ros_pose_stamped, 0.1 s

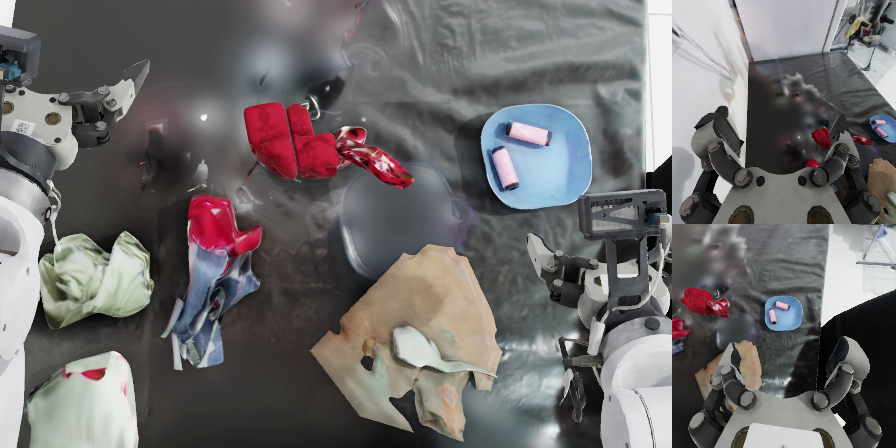R 458 -247 184, 81 12 -57, 15 -99 0, 121. L 559 236 323, 95 -15 -27, -16 -99 -1, 121. Camera 224 -12 1129, 23 1 -97, 6 -100 0
right_pose: {position: {x: 0.4580, y: -0.2472, z: 0.1844}, orientation: {x: -0.885, y: -0.066, z: -0.460, w: 0.034}}
right_gripper: {position: 0.1206}
left_pose: {position: {x: 0.5590, y: 0.2360, z: 0.3231}, orientation: {x: 0.794, y: -0.068, z: 0.602, w: 0.043}}
left_gripper: {position: 0.1206}

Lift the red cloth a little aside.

left_pose: {position: {x: 0.5611, y: 0.2289, z: 0.3194}, orientation: {x: 0.796, y: -0.076, z: 0.598, w: 0.048}}
